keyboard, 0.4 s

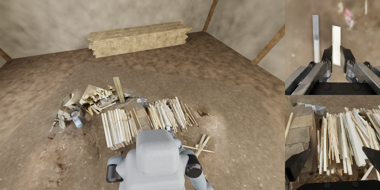R 217 1226 508, -17 57 80, 98 1 21, 101. L 10 1453 354, -9 97 24, 93 0 37, 15. Camera 1472, -2 78 63, 100 3 0

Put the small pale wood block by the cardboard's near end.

L> f2 w1 z16
